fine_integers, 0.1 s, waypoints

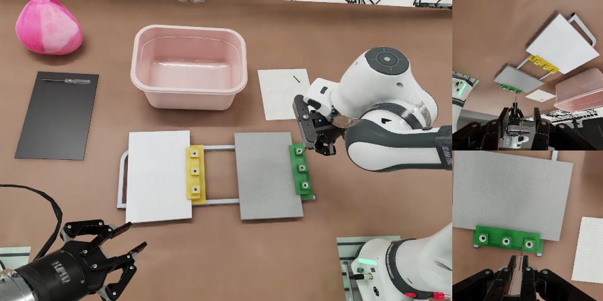R 322 -336 127, -2 -1 -100, 99 14 -2, 10. L 65 97 318, 46 -58 -67, 78 62 0, 38. Camera 10 -9 859, 37 -11 -92, -4 -99 10
32235,-33642,12749,-20487,-23676,262,1010,6521,9677,31779,10195,21126,-4536,3760

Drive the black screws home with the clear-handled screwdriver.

33187,-33577,12784,-25130,-18822,237,0,6455,9646,31777,10245,21097,-4520,3760
